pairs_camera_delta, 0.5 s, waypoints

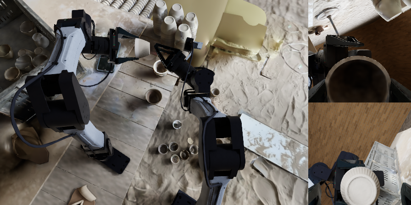R 17 -183 665, -77 -64 -4, 5 -12 99, 87. L -67 -186 668, 94 -1 33, 3 -99 -11, 68. Camera 785, 0 -33 -94

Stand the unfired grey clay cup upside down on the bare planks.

R: position x=-61 y=+1 z=+4 rotation rx=-0.7 ry=+0.7 rz=+0.1 grip=-5 | L: grip=-4
